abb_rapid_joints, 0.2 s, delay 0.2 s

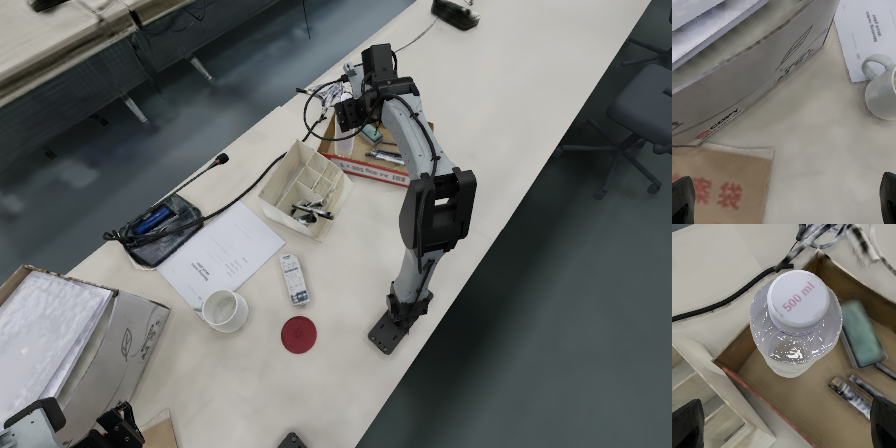R joints -36 103 99 -47 -8 -10, 401 -496 235, 58 -26 -77, -40 -92 0, 83. L joints 23 65 83 -76 19 27, 246 275 294, 57 -10 -81, -18 -98 0, 91. Camera 40 -7 830, 28 -34 -90, -75 -66 1
T_ROB_R: MoveAbsJ [-36.2,102.9,99.0,-47.0,-8.0,-9.7], vmax, fine, tool0;
T_ROB_R: g_MoveTo 83.1;
T_ROB_L: MoveAbsJ [22.7,65.1,82.5,-76.4,18.5,27.5], vmax, fine, tool0;
T_ROB_L: g_MoveTo 91.3;

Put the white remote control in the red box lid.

T_ROB_R: MoveAbsJ [-28.4,92.7,86.0,-48.6,-2.6,-2.9], vmax, fine, tool0;
T_ROB_R: g_MoveTo 84.1;
T_ROB_L: g_MoveTo 92.0;
